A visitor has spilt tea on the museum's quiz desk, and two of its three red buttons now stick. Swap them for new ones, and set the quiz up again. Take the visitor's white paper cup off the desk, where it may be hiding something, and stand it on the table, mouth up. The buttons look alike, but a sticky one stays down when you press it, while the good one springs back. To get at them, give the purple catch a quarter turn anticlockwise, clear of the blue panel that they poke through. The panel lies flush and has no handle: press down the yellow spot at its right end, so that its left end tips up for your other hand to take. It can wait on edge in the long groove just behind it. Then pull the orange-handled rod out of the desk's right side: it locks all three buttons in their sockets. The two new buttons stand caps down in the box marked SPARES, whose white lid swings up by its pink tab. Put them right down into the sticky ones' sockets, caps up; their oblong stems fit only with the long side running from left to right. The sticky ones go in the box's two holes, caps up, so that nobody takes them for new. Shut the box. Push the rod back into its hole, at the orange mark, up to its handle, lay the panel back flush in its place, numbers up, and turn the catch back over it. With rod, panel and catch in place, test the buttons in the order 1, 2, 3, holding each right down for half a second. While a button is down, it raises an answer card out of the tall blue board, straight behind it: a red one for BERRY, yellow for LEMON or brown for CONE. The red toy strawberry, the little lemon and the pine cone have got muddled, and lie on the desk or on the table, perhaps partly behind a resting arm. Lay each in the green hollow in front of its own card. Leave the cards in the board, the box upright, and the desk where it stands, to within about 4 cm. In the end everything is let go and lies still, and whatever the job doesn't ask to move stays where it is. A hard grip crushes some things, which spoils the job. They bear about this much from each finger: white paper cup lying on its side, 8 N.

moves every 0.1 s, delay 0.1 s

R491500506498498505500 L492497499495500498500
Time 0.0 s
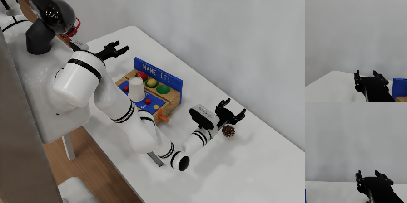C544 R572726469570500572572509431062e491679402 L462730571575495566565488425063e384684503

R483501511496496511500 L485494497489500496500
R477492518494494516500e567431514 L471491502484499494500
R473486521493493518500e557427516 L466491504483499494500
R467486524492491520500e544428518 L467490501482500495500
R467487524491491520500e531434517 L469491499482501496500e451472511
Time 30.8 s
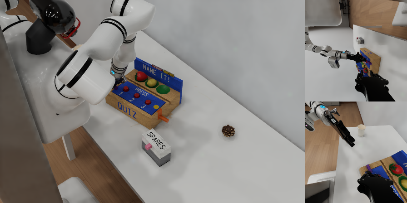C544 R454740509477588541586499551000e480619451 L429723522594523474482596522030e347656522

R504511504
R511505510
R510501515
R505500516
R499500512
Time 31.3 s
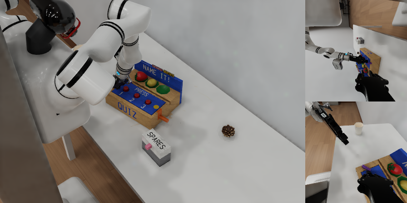C544 R458743513477588541586499550000e477623453 L429723522594523474482596522027e347656522

R497501509
R497501507
R498501507
R497501504 L512504492500496500500
R497501501 L524508483500493500500
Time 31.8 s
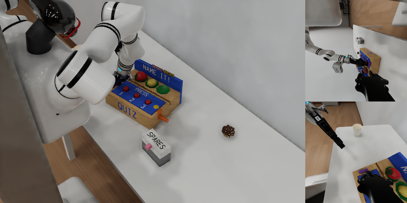C544 R459743518477588541586499550000e473625454 L430723521594524475482596522027e346656521

R497502499 L516506486499494500500
R499495498 L516507488499493500500e491508485
R500488497 L523510485500491500500
R502483498 L527511476498491499500
R511482492499496500500 L525510480498491499500
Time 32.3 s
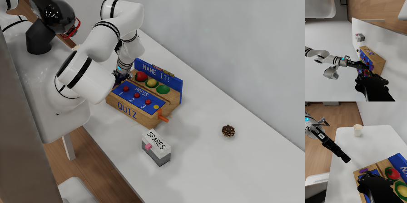C544 R459740517477588540586500551000e473623454 L440727513596524487479595521027e342659515

R520483485498492499500 L525508482498492499500
R528490480499492498500 L515505489498495500500
R529498478499494499500 L506501497498497500500
R530502476498495500500 L500500502
R521502484498496500500
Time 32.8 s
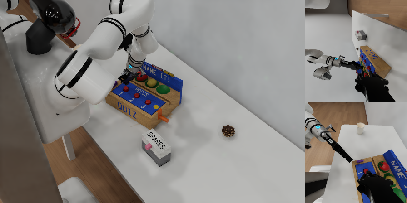C544 R469736509474590535579499562000e481617451 L448730508597524494478596518027e342664508

R521502484498496500500
R524502480499495499500
R531503476498495499500
R520501483498497500500
R521501484499496500500
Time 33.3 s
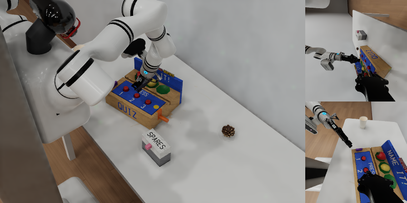C544 R481737499473591530573499568000e489617447 L448730508597523495478596518027e341664508

R522502481499494500500
R526503480498495499500
R519502484499497499500
R512502490
R510502490499498500500
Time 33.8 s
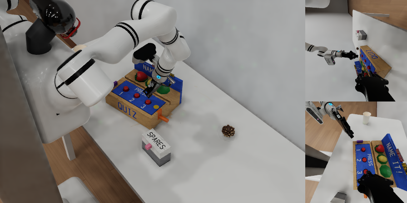C544 R491737492472592527567499574000e494619444 L448730508597523495478596518027e341664508

R510501491
R509501492499498500500
R507501493
R506501493499499500500
R507501493499499500500
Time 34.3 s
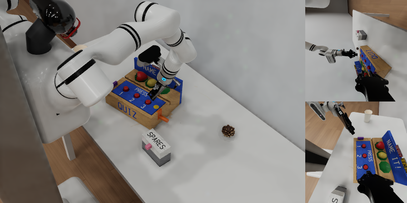C544 R495737488471592525565500576000e497620442 L448730508597523495478596518027e341664508

R507501494500498500500
R506502494
R504502496
R501501498
hold
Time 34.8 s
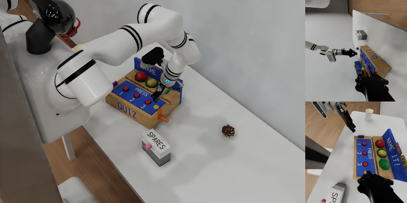C544 R498738487471593525563499577000e498621441 L448730508597523495478596518027e341664508

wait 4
R499507500 L502502500
R497512501 L503503501
R496514501 L503504501
R496512502 L503503501
R498507502 L502502500
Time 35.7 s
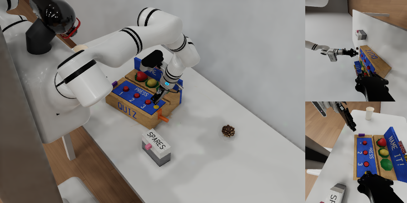C544 R497741487471593524563500577000e498624441 L449731508597523495478596518027e342665508

R499507501
R500507501
R499507499
R498507499
R499508500
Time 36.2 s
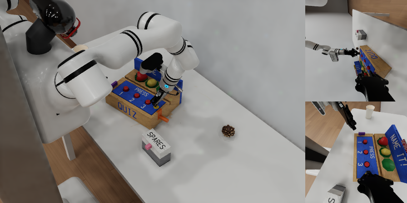C544 R497744487471593524563500577000e498627441 L449731508597523495478596518027e343666508

R499506501
R500503500
hold
hold
hold
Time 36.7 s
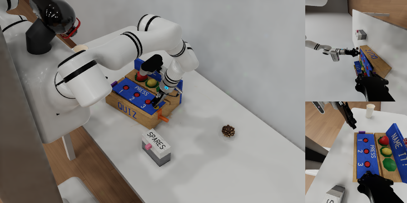C544 R497746487471592524563500577000e498628441 L449732508597523495478596518027e343666508

hold
hold
hold
hold
hold
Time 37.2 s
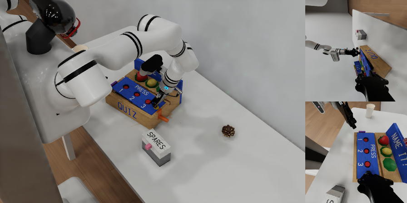C544 R497746487471593524563500577000e498629441 L449732508597523495478596518027e343666508

hold
hold
R499502500
R499503500
R499503500
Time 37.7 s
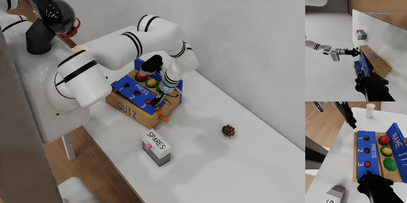C544 R497747487471593524563499577000e498629441 L449732508597523495478596518027e343666508

hold
L509502499
L517504499
L516503500
L513502501
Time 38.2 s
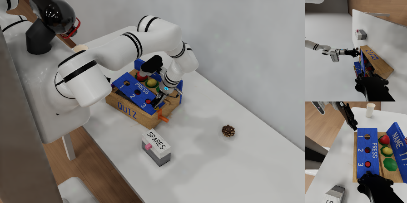C544 R497747487471593524563500577000e498629441 L453733507597523494478596517027e345667508

L511503501
L511502501
L508501501
L507501501
L507501501
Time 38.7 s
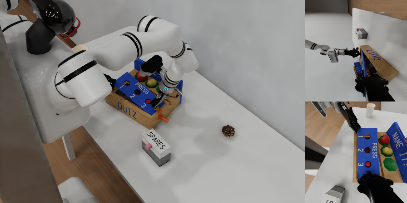C544 R497747487471593524563500577000e498629441 L457734507597523494478596517027e348670508

L508501502
L508502502
L506502502
L503501501
L501500502
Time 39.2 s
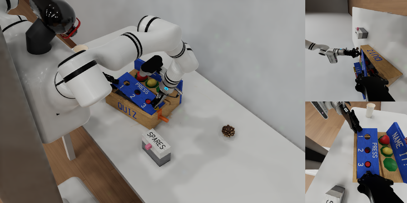C544 R497747487471593524563500577000e498629441 L460734507597523494478596517027e349671508

L501500502
L501500502
L500499502
hold
hold
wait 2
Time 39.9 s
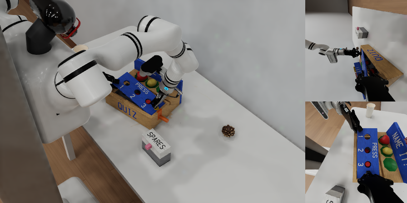C544 R497747487471593524563500577000e498629441 L461734507597523495478596517027e350671508

L500501501501501500474
L500501500501501500474
L500500499500501500485
hold
hold
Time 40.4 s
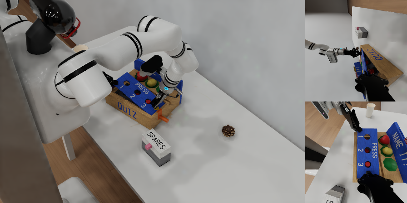C544 R497747487471593524563500577000e497628442 L461734507597523494478596518005e350671509

hold
R502492499497500495500
R504485497494500489500
R507478497493500485500
R512476496493500482500
R517484488493499482500 L500495500
R520493481492498482500 L500489500
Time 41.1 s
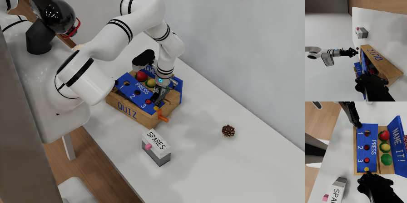C544 R501740483492599513565495576000e485617448 L461734507597523494478596518005e350671509

R518498480492499485500 L499485501
R513498486494499488500 L500484501
R507499493497499493500 L501485504495498502496
R502499498 L503484507489497505496
L504481510486497508496
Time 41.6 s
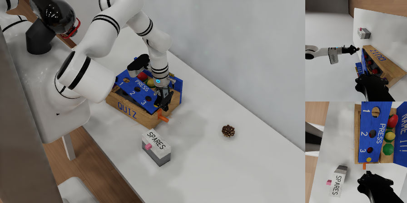C544 R508740475512599503563490577000e473614453 L461728507596526493475596513005e346666512

R500498502 L505480510484498509496
R500498502 L505480510484498509496
L505483510484498509496
L505487509484498509496
L506489510484498509496
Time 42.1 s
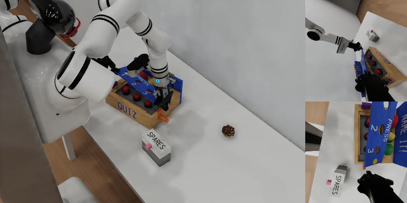C544 R508739476512599503563490577000e472614453 L463721511591539488459590482005e348652524

L507489510484502506496
L507486511484505502496
L509484514484506499496
L510482511484507498496
L510486509484508499496e528502508
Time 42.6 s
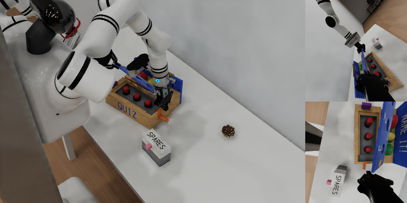C544 R508739476512599504563489577000e472614453 L463718516586541471450574456005e362640537

L511488507483508500496e526511504
L508496504483507504496
L509498502483506506496
L512499503484503509496
L512503502485501511496
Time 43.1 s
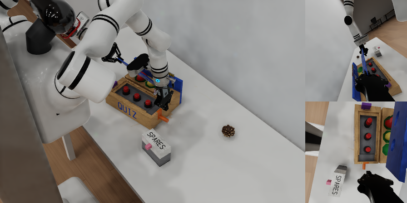C544 R508739476512599504563489577000e472614453 L466717521579537452439553440005e376642540

L512506502488498513496e515507498
L511508501490497513496e509504499
L506506500495498508496
L505505499496497507496
L506504499495496507496
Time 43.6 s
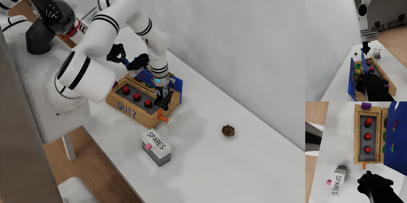C544 R508739476512599504563489577000e472614453 L469721524573545448434528431005e384644540

L506504502496496507496
L506502501497497506496e498502499
L506502500497497506496e496503499
L502506501497496507496
L501506501497496506496
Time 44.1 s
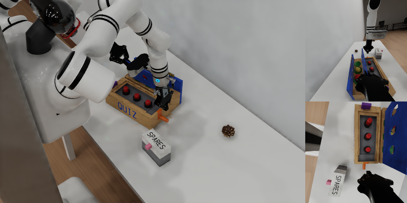C544 R508739476512599504563489577000e472614453 L471724525570551450436514425005e384643540

L504500499498498502496
L503498498
L502497497
L502497497
L502498498
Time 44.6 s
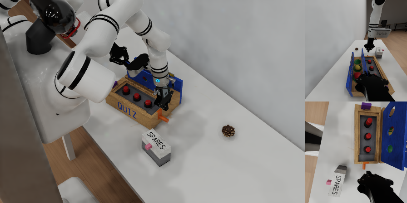C544 R508739476512599504563489577000e472614453 L472725525569554451437511423005e385643540

L502498499
L502498499
L501499498
L501499498
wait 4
R498510502500500500530 L499499499
R497519504500500500530 L498499499499500499496
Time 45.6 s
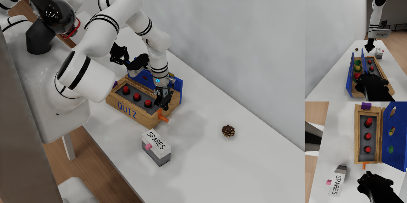C544 R508740476512599504563489577003e472615453 L472724524569553451437510423005e385643540

R496524502500500501523 L498503502
R497523500500500500505 L498508502
R499521499 L499508499501500501496e495512496
R498518499 L499507499e493509497
R499514498 L496509500
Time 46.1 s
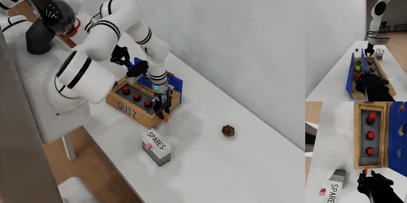C544 R507749477513599504563489577029e473623454 L473725525570552451437511423005e384645539

R499512499 L497508499501500502496
R500510499 L499505499
R499510499 L498504499501500502496
R499510499 L499504501
R499508500 L499503502502501501496
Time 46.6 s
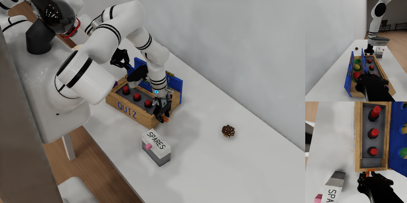C544 R507754477512599504563489577029e473627454 L472728524569554451437510423005e383646539

R499505500 L499505502502500502496
R499502499 L499506501e497504499
R499501499e505500499 L499504501e497505498
R500501499e505500499 L498504501
L498502501
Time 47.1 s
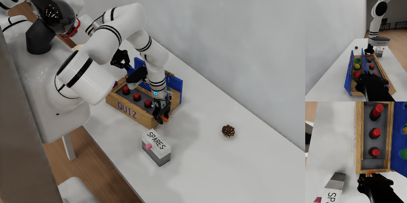C544 R506755477512599504563489577029e474628454 L472729524568556452437511423005e383647539

L499501501
L499501501
L499502501
hold
hold
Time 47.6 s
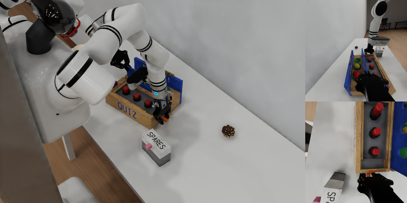C544 R506755477512599504563489577029e474628454 L472729524568556452437511423005e383647539

hold
hold
R500500500500500500495 L500500500501500500526
R500500500500500500495 L500500500500500500526
R500500500500500500494 L499499501500501500520
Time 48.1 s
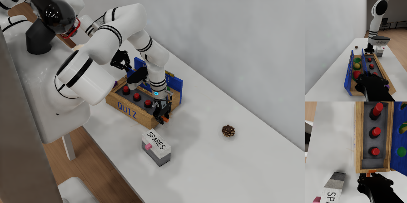C544 R507755477512599504563489577026e474628454 L472729524568556452437511423017e383647539

R500500500500500500494 L500500501500500500505
R500500500500500500494 L501500498
R500500500500500500494
R500500500500500500494
R500500500500500500494
